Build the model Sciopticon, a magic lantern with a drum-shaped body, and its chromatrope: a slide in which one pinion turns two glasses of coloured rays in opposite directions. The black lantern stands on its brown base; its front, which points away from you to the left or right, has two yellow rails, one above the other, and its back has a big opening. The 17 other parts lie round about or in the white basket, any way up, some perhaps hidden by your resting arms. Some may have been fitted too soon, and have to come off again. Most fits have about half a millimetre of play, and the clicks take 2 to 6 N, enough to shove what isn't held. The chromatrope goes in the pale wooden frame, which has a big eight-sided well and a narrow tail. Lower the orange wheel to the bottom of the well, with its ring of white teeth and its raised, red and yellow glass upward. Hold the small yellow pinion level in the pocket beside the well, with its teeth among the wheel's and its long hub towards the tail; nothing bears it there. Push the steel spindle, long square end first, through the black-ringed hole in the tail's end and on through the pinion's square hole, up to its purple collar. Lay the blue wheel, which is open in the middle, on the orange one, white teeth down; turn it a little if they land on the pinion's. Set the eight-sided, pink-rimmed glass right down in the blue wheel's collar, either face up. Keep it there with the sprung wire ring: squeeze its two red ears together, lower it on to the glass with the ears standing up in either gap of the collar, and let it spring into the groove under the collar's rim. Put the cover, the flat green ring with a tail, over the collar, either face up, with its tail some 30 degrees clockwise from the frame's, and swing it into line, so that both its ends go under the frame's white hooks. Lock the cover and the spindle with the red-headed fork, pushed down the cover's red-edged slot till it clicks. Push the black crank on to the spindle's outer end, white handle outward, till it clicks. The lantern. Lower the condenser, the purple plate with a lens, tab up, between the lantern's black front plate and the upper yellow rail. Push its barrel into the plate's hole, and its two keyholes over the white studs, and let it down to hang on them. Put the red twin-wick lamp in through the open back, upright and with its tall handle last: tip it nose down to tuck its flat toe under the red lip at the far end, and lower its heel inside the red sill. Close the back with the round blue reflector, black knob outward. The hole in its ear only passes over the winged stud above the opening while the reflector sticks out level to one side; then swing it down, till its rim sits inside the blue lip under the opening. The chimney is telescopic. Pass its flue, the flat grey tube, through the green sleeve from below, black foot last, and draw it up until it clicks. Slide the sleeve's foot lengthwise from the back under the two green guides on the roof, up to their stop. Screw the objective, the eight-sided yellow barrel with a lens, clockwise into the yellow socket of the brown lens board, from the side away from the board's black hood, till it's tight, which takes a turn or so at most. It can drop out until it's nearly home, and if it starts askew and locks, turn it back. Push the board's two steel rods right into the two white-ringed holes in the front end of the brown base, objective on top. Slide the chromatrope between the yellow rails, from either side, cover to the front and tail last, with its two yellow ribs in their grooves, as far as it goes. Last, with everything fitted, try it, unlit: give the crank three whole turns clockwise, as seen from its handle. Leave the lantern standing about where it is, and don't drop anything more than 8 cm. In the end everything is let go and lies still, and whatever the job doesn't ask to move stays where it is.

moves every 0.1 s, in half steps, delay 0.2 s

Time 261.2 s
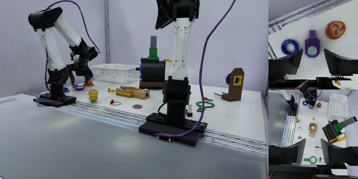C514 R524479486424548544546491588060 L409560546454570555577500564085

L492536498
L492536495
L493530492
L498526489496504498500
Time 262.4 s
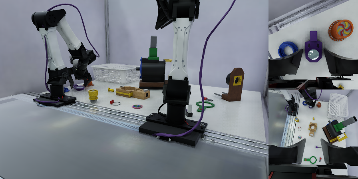C514 R524479486424548544546491588060 L407565547454570555578502563085

hold
L499500498500500500460
L499500498500500500460
L499500498500500500460
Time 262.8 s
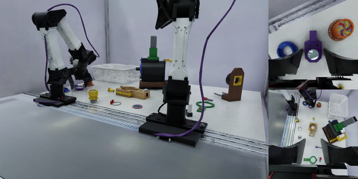C514 R524479486424548544546491588060 L407566547455570555578501563079

L499500498500500500460
L499500498500500500460
L499500498500500500460
hold
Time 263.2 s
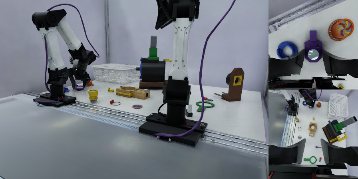C514 R524479486424548544546491588060 L407566547455570555578501563064

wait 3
R500508500489512504500 L499470498
R499516503482522508500 L499440498
R500516504482522508500 L499438498
R507510517489528504500 L521418508506506506490
R513502534497534502500 L540412513507512512490
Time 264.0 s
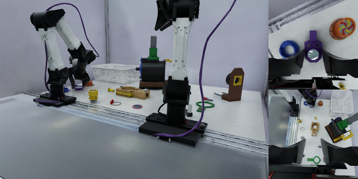C514 R524481485424548543549500587060 L406565545455571554578502563064

R516498542507528496500 L538426513507510512490
R520494560515530494495 L548424511511514519490
R524490572518532492495 L552426509517514525490
R526492575522528489500 L549430508518512527490
